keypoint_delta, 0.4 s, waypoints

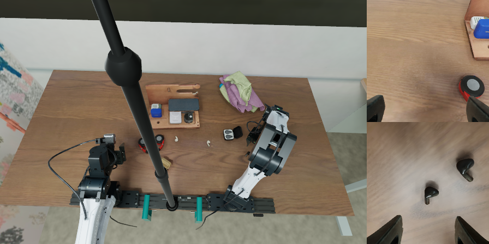R 351 932 396, -10 99 -11, 78 1 -63, 45. L -284 840 358, -3 53 85, 100 0 4, 71. Camera 1001, 1 87 49, 100 -1 0

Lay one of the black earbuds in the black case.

R501504496501501495492500499 L502512499515506490506505502
